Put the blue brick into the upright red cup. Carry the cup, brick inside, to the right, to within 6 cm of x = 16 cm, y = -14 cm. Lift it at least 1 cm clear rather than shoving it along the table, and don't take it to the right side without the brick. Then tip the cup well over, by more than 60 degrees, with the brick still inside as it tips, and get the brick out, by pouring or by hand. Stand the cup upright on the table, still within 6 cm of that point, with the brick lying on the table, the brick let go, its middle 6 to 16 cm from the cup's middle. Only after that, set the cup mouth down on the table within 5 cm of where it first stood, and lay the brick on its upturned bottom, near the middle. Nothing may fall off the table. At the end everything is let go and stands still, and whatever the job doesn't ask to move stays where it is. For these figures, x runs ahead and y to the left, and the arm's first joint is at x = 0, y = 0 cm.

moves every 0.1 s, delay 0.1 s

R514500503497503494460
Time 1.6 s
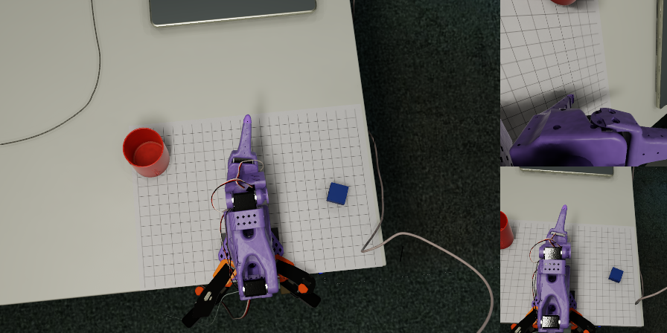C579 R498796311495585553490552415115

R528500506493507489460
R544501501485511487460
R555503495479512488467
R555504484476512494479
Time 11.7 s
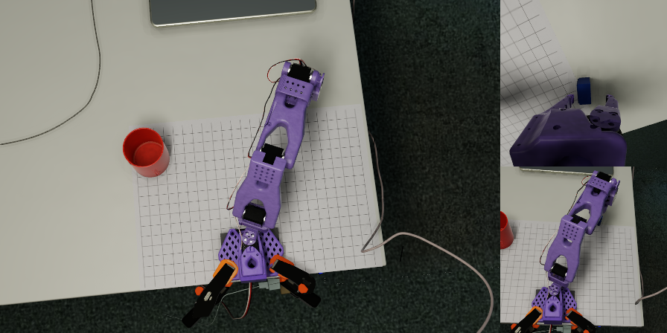C579 R522799337503600500471501404042

R496504500
R496502501
R497501502
R497501502
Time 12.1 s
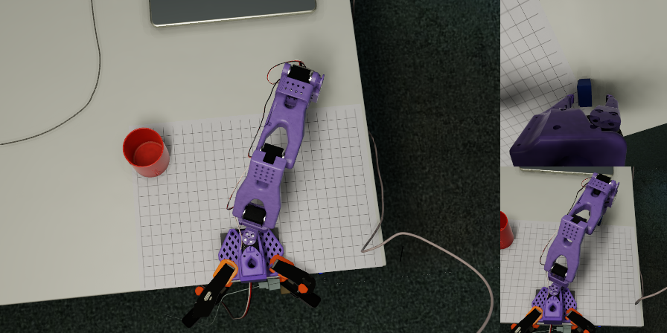C579 R522800336503600499471500404042

R497501502
R498501501
hold
hold
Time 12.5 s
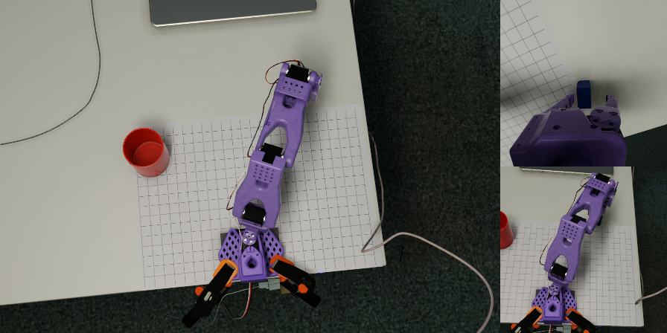C579 R522800337503600500471501404042

hold
R500500500500500500460
R499500500500500500460
R499500500500500500471
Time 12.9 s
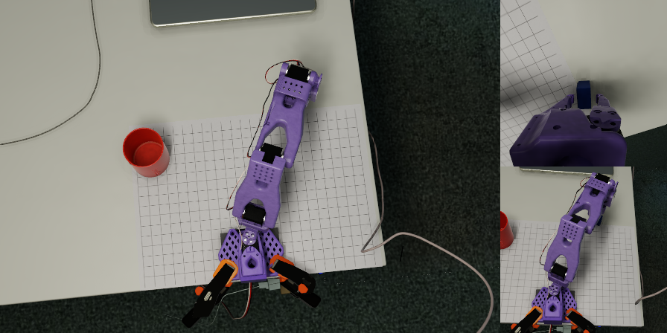C579 R522800337503600500471501404029

R500500500500500500484
R500500500500500500484
R500500500500500500484
R493485502502500500490
R488469503504502499490
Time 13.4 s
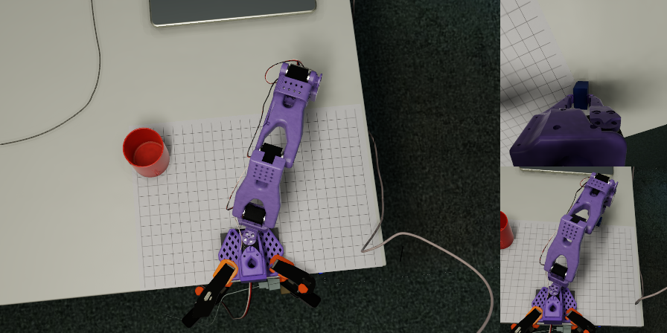C579 R521800337503600499471500404017

R468465505509505499490
R451469506513509500490
R443472497512508503490
R447471491511508506490
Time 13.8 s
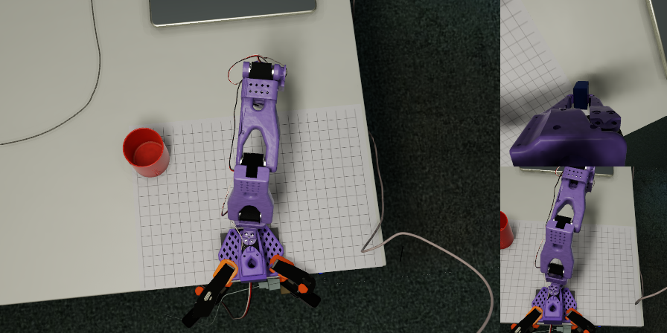C579 R505788338502599511461511408017

R447472486510508508490
R448474481508508511490
R449478475505508512490
R449483469501508513490
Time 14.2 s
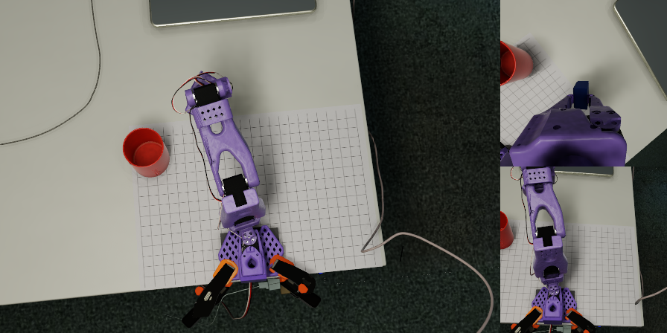C579 R484778333493597524449517416017

R455491463496508511490
R460496460493508510490
R474498469494506507490
R486498479496503504490
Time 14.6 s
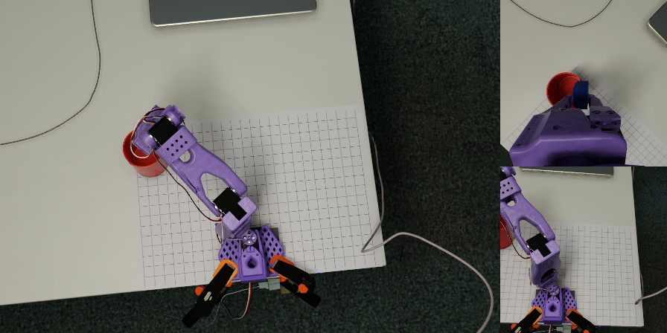C579 R462774316478595520435501424017

R494498490498502502490
R499499497
R501498500
hold
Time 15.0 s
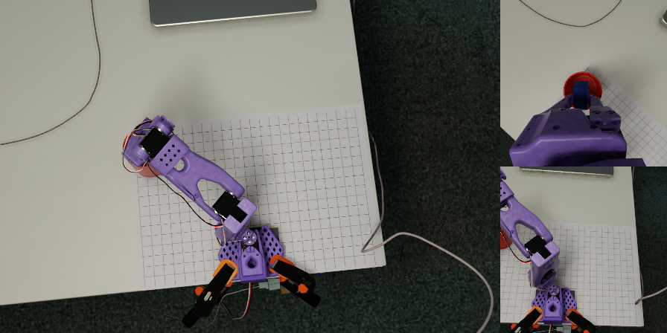C579 R459774312476595518434497425017

hold
hold
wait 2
R499508502497500497490
R497517504495501493490
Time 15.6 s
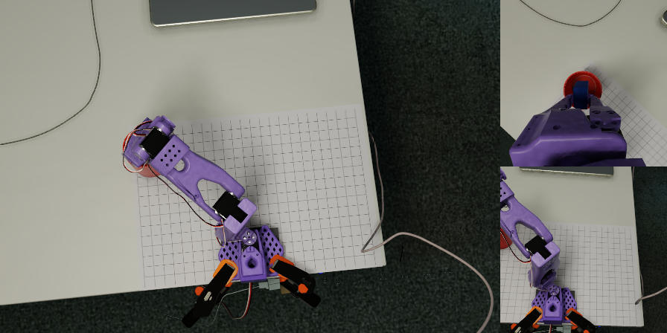C579 R460774312476596517434497425017

R497524504492501490490
R498525504492501490490
R499523503493501491490
R499521503493501492490
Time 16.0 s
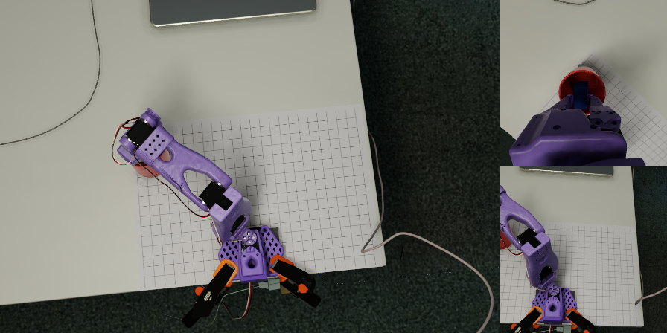C579 R459783312491599506434498425017

R500518502495500494490
R503516501496501495490
R502509501498501497490
R501504501
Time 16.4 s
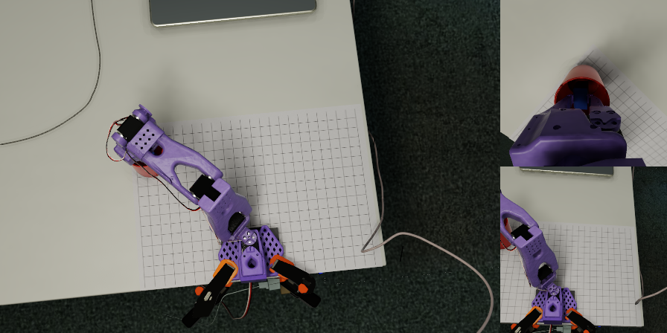C579 R459789313498600500434498425017

R501501502
R501502502
R501502502
R501502502
hold
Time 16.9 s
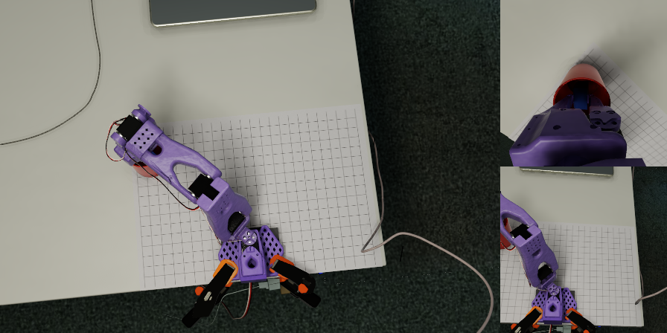C579 R459790313499600499433498425017

hold
hold
hold
R500500500500500500514
R501500500500500500505
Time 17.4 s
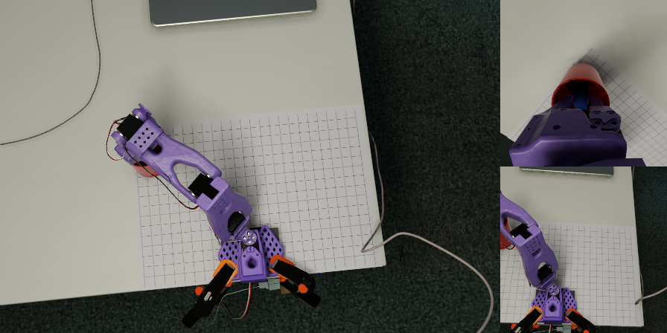C579 R459790313500600498433499426018

hold
hold
hold
hold
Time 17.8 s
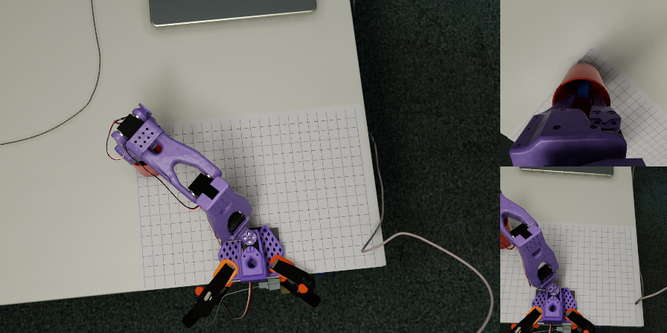C579 R459790313500600498433499426022

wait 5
R498485499504499505500
R496470500509499511500
R494471498517496520500
R491478496523493527500
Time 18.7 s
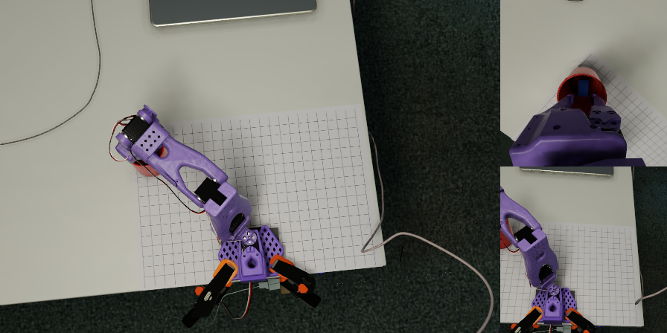C579 R458783314486599509433498426022

R491489492523492528500
R490497490523490527500
R491500489523491527500
R490499489522491528500
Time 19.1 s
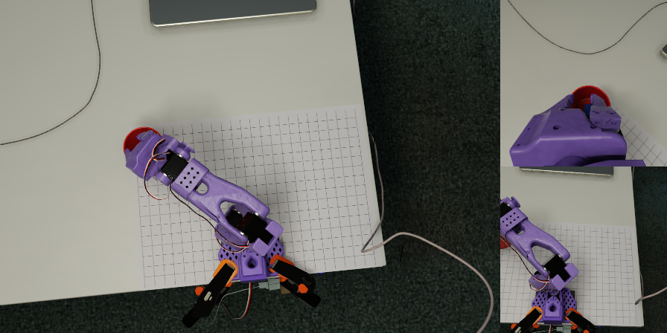C579 R455778313446575538440498420022

R493500491516493520500
R496501492510495512500
R497500494505496506500
R497500496501497501500
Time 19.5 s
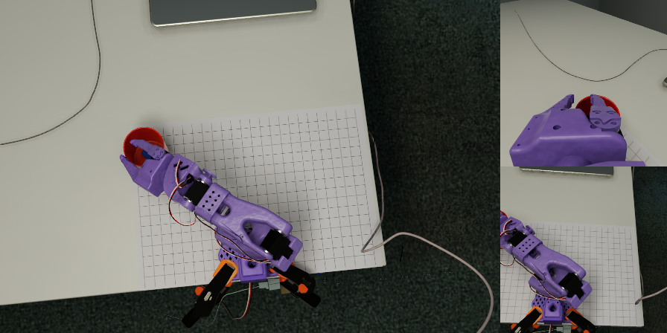C579 R453777311427548548445500416022

R497499497
R498500496
R498500496
R497500497
R498499498
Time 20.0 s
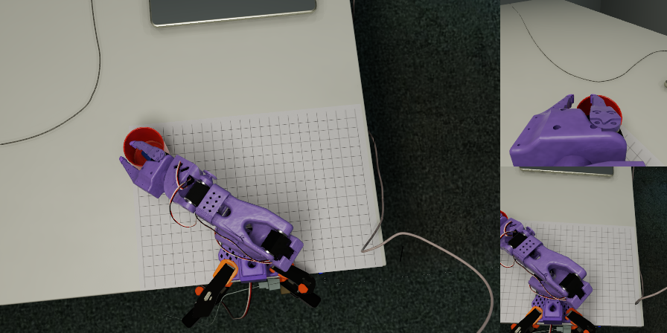C579 R452777310426548547446500416022

hold
hold
hold
hold
R500503501502501504540
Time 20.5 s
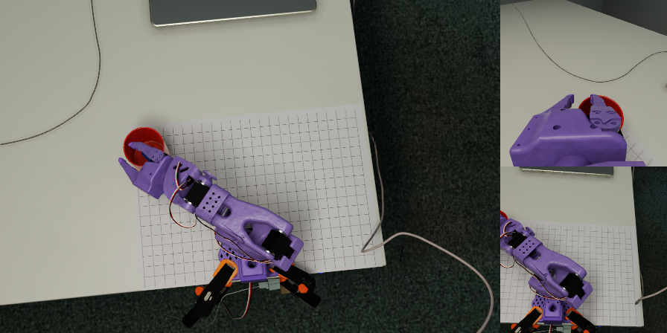C579 R452777310425547547447500415022

R500505501505501508540
R502512501505502509540
R502516502505502509538
R502519503503502507526
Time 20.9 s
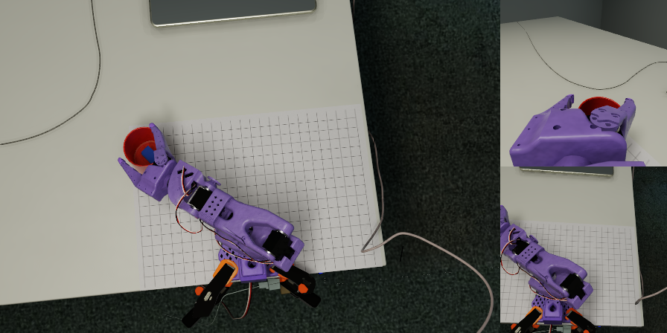C579 R452779310421535550447500415064

R502521502502502505513
R501520503501502503500
R501520504500502502500
R501519504501502502500
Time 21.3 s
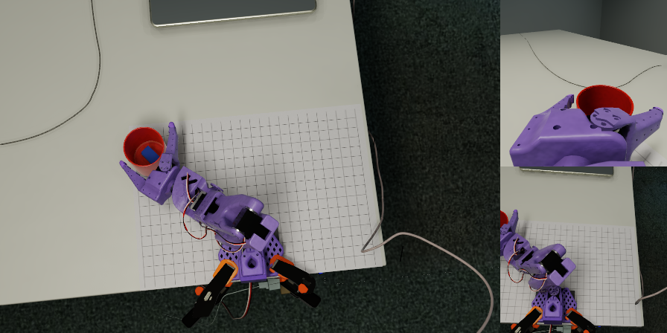C579 R451787310418523552447500415091

R502520504500502501500
R501514504
R502510503500502501500
R502504504
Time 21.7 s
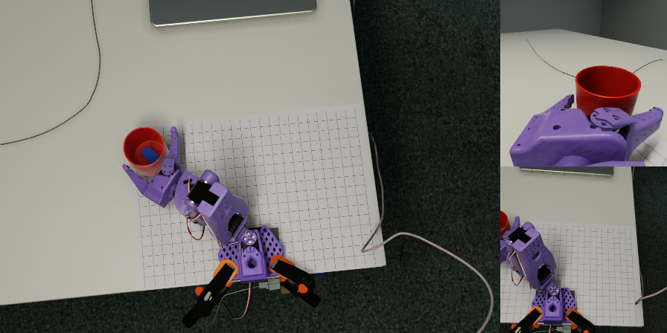C579 R451793310418521552446500416091

R502503503
R501500503
R502500503
R502501503
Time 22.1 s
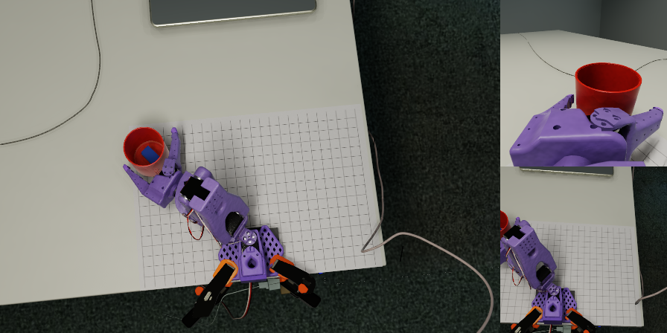C579 R451794310418521553446500416091

R502500503
R501500503
hold
hold
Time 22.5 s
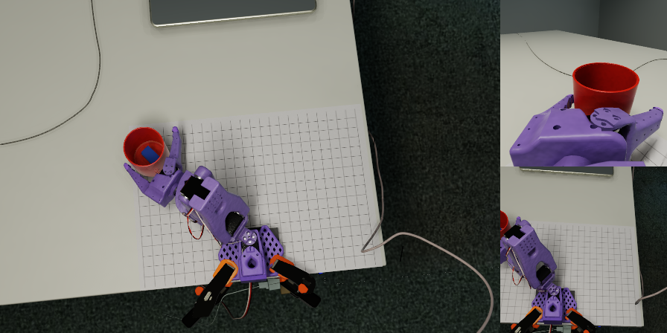C579 R451794311418521554445500416091

hold
hold
R500500500500500500460
R500500500500500500460
R500500500500500500460
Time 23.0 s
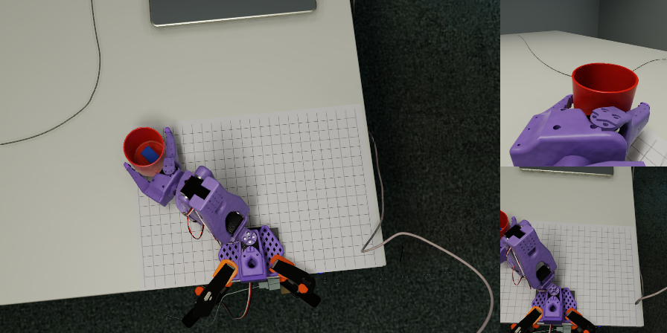C579 R451794311418520554445500417076

R500500499500500500460
R500500500500500500460
R500501500500500500460
R502494501500501500490
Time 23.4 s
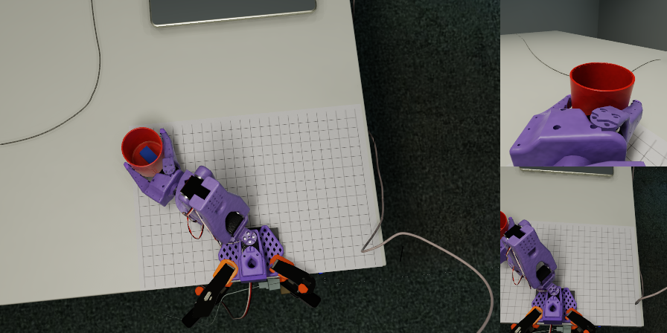C579 R451794311418520554445500417072

R503488503500502499490
R511482513500508500490
R519480522500513501490
R530487530501520501490
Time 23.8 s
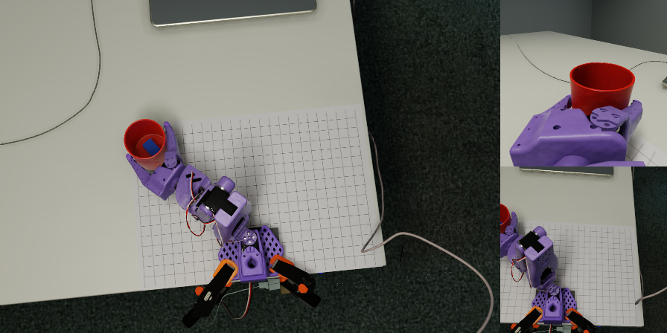C579 R454789315423522560438501421072

R539494535502525502490
R545500532500526501490
R547502528499526500490
R550500524500526500490
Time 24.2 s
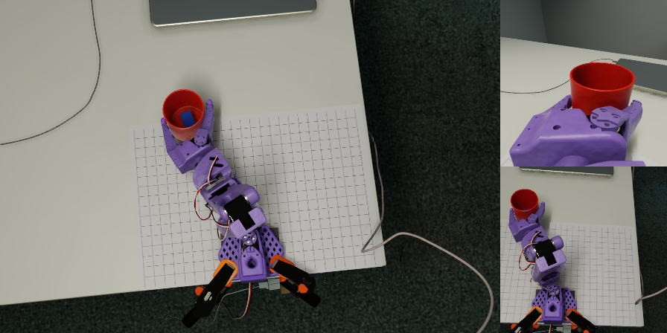C579 R469787328445521581417501444072

R552499520501526501490
R554500514501526501490
R554500509501526501490
R555499503501526501490
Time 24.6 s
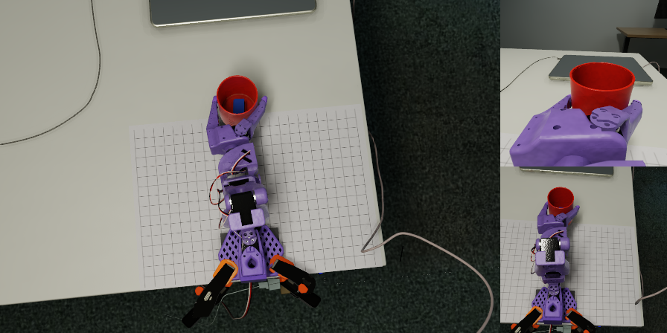C579 R494788337486522597401501485072

R556498499501526500490
R553498494501525500490
R549500490501524501490
R536500491501517501490
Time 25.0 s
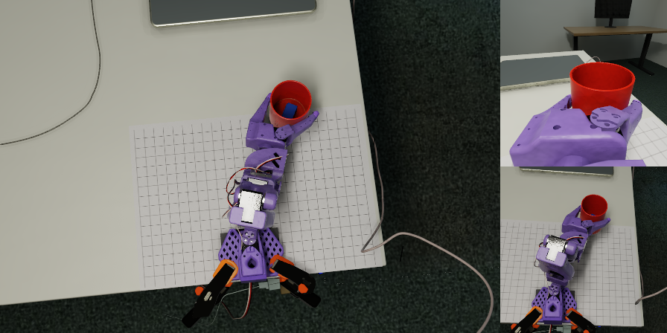C579 R517788335523522595403501524072

R523498493501511500490
R510498497501505500490
R503498500
R501498501
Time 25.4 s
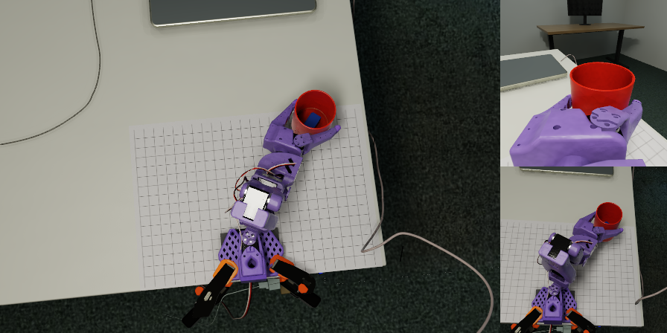C579 R525788333536522590407501537072

R500498501
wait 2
R502500499496498489490
R504502498491497477490
R505505497486495466490
R505507497482493459490
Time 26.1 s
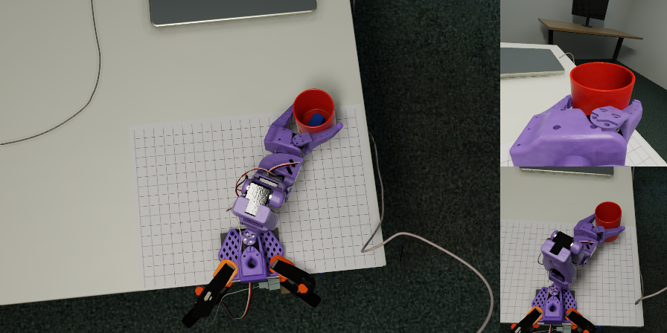C579 R526789332538521590409525533072

R505507497480493457490
R504508496479493458490
R504507496479493458490
R505507497478493458490
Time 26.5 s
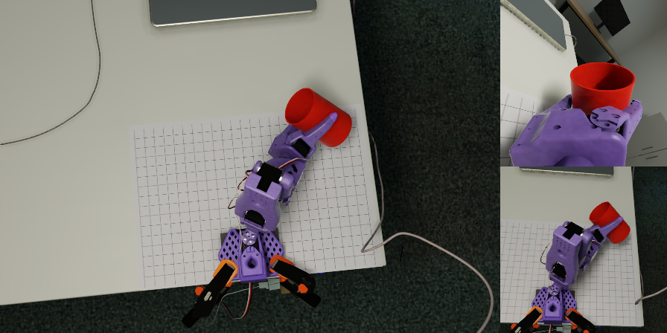C579 R528792331542522588443582507072

R505507497478493458490
R504506496478493459490
R503505496480494464490
R504502497483495468490
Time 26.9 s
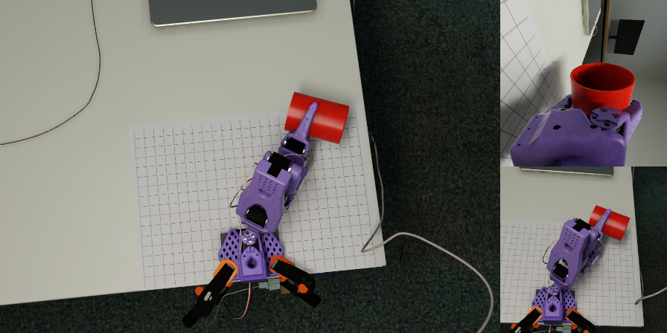C579 R530794330546523586503596473072

R504501498485496474490
R504500498487497478490
R503500498489498483490
R503499498491498486490
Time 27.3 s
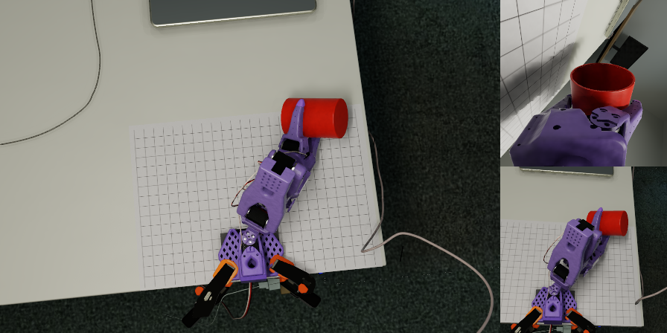C579 R531795329549523584539581455072

R501499499495499492490
hold
hold
hold
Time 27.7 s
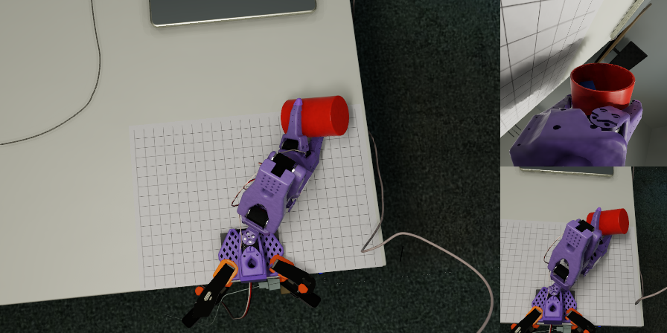C579 R532795329550522583546574452072

hold
hold
hold
hold
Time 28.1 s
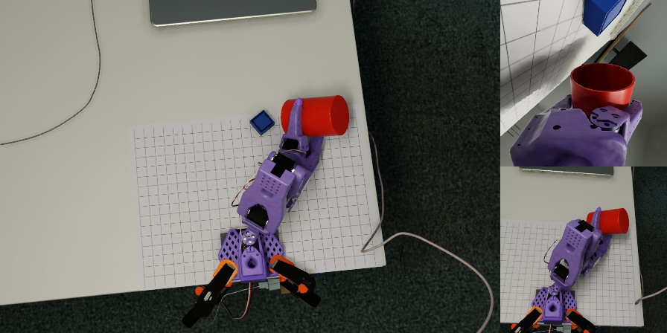C579 R532794329550522583547574452072

R503495501507503510490
R505490503513506520490
R503489506520507530490
R500492508525508538490
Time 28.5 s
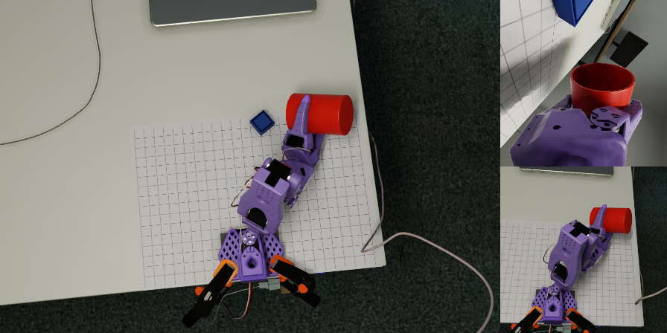C579 R533792330551521583528588461072

R499495508525508541490
R498495508525507541490
R498494510526507541490
R497495509525507541490
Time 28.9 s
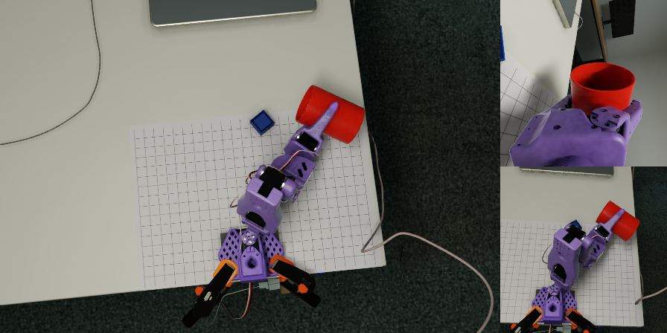C579 R534790332549523584464593496072

R497495509525507541490
R497495509524507542490
R497498508522507539490
R497502507519506535490
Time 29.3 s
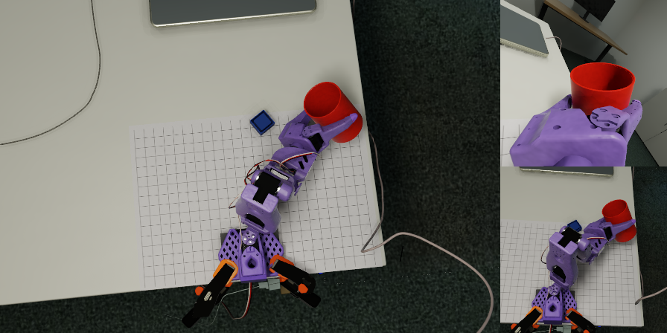C579 R534789334547522586419549532072

R497508505514504527490
R496511504511502520490
R496511503509501515490
R497511503506501511490
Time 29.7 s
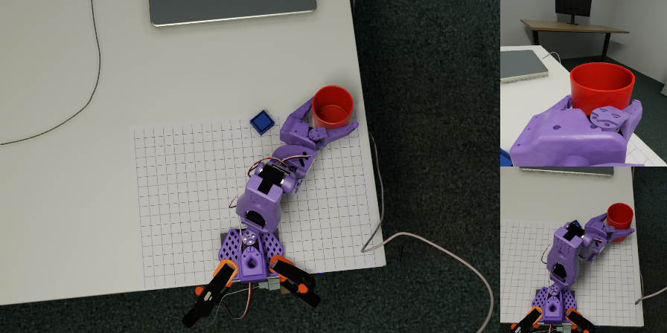C579 R534792335546521586411508545072

R497507503503500506490
R497502502
R497500502
R497500502
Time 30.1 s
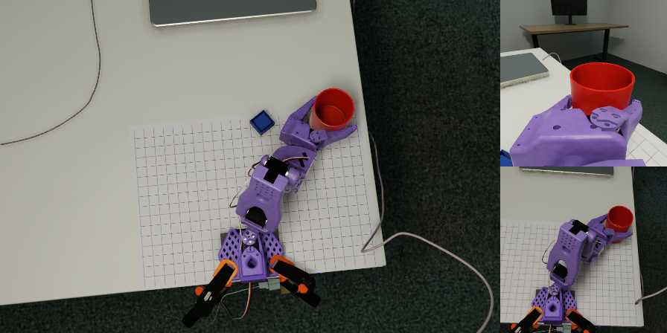C579 R534794336546521586412501547072

R496500502
R497500502
R498500501
hold
hold
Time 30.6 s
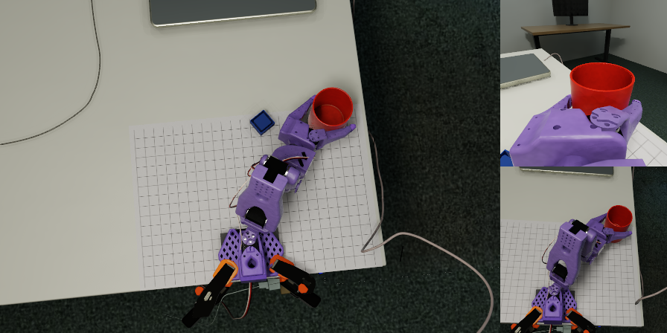C579 R534794336545521587411500546072

hold
hold
hold
R499500500500500500514
R499500501500499500511
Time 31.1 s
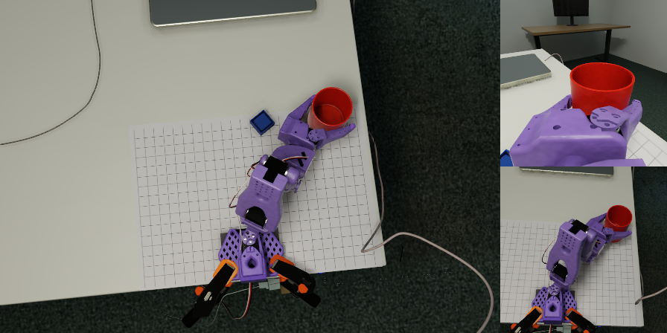C579 R533794336544521587411500546072

R499502502503499498509
R500503502506499496500
R502505501506500496500
R504505501507501497500
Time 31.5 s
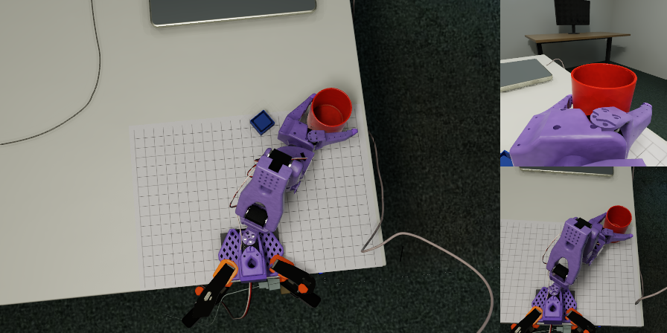C579 R533794337544513589411500545082

R503504500503501498500
R502502499
hold
hold
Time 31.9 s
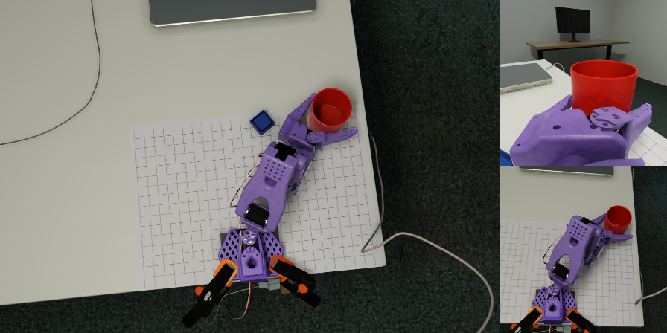C579 R534795337544508589411500545082

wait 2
R501500500500500500460
R501500500500500500460
R501500500500500500460
R501500500500500500460
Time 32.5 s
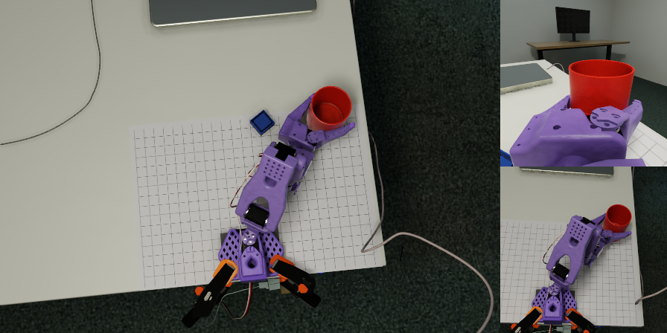C579 R534795337544508589411500545072

R501500500500500500460
R500490499498500497490
R500479499497500494490
R490473504494494485490
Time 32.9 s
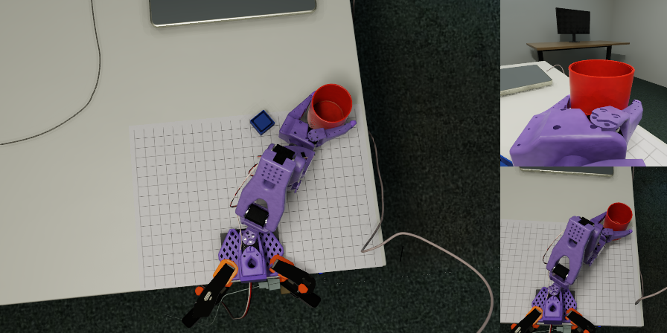C579 R534792338544508589410502544072

R479473509489489477490
R467484513488483471490
R462494513489480466490
R460501511490480466490
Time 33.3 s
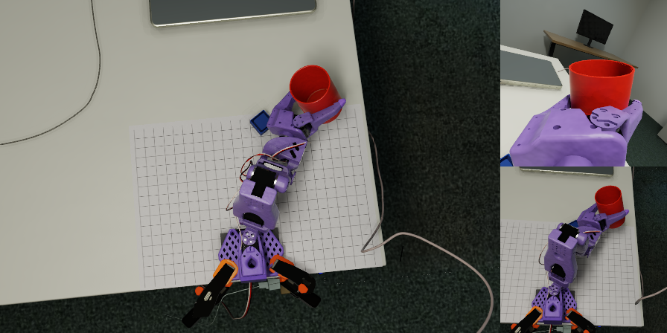C579 R525784341532508594413542526072

R459502509492480466490
R458502507494480465490
R458500505497480465490
R458501502499480465490
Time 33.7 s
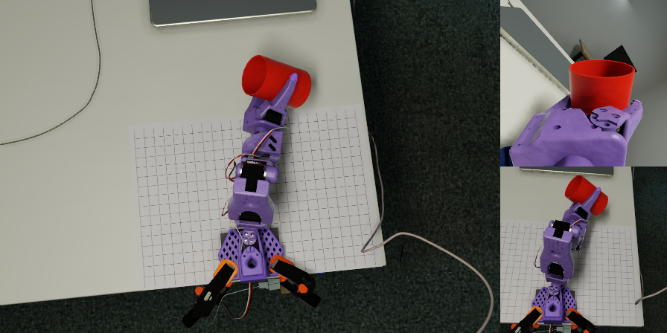C579 R508784345509508599444583499072

R458500500501481464490
R458501496503481464490
R459501494505481465490
R459501491507481466490
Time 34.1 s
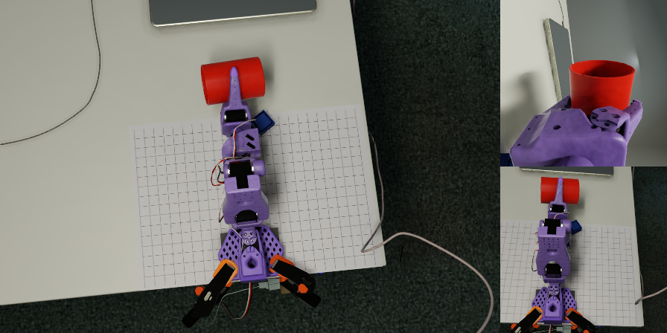C579 R491785344485507599499600492072

R459501489509480466490
R460501487511481466490
R461501485513480467490
R462501482515480468490
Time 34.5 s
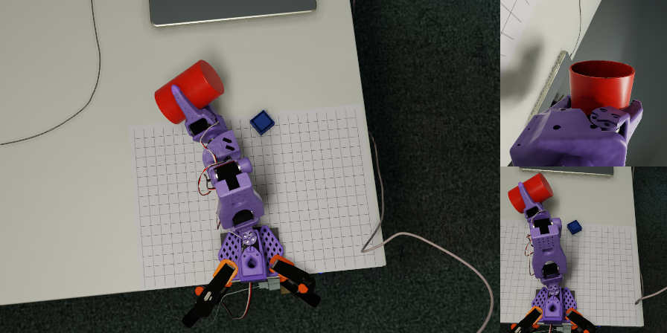C579 R475785339462508592549586513072

R462501480516480469490
R464500477519480470490
R465499476521480472490
R469503475521481474490
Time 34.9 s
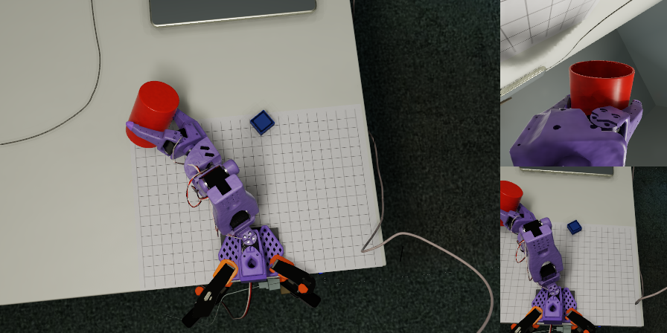C579 R460786331441508580573547549072

R472505474521482477490
R481513482516488483490
R489518489512493489490
R495519494507496493490
